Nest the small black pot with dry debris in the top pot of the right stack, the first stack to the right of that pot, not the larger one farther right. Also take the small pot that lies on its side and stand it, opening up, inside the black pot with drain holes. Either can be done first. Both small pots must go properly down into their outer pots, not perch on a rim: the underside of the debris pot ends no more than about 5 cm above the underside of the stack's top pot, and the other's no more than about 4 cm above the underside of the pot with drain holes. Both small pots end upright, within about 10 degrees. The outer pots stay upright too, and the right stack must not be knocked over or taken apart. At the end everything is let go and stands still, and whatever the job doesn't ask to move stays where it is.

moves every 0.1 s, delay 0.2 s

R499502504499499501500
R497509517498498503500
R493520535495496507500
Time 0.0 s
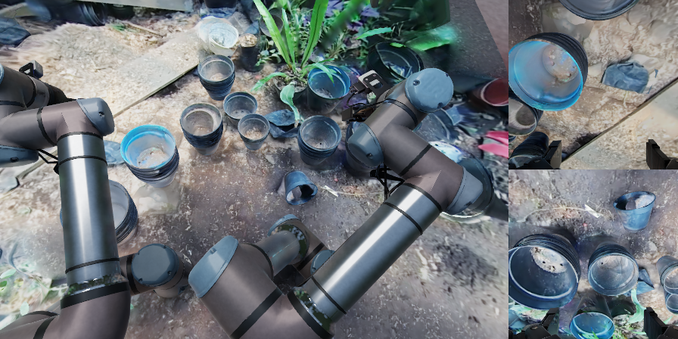C563 R579665376502588547400501503088 L382664379503588548400502502087

R484534558491494510500
R471553580487492513500
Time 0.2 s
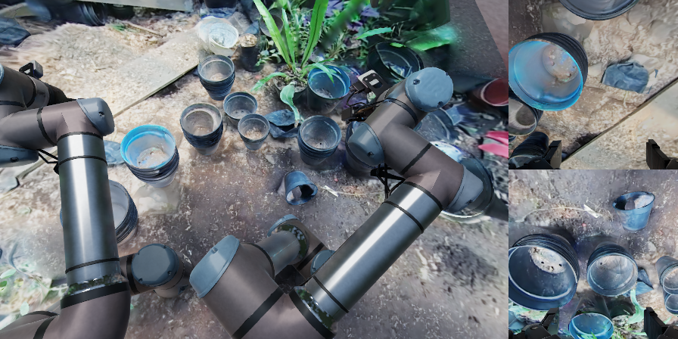C563 R578665377501589546400500502088 L382664379503588548400502502087

R452574597482490514500
R456563580485491511500
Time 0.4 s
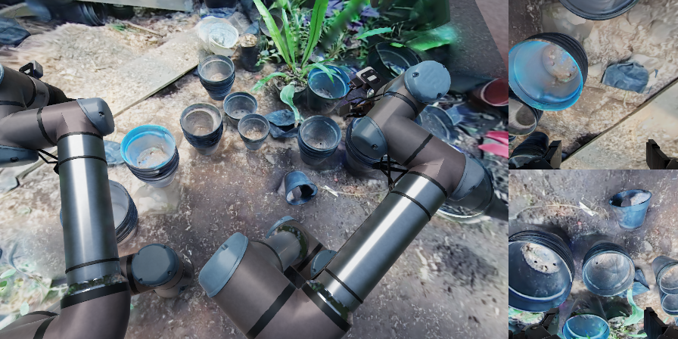C563 R577669383496590543400496500088 L382664379503588548400502502087

R438580585483490510500
R418596584481490509500
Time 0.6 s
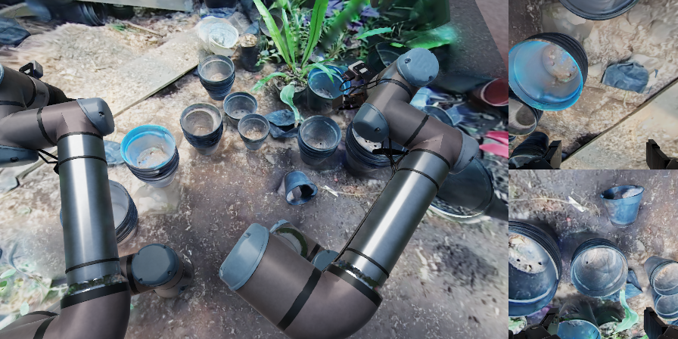C563 R572676394489592537401490496088 L382664379503588548400502502087

R431580566484492506500
R413595564482491505500
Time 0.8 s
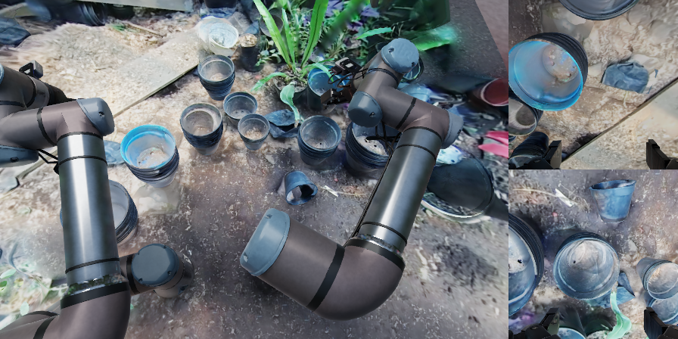C563 R566685404484594530401485493088 L382664379503588548400502502087

R433571544487494503500
R419584541485493502500
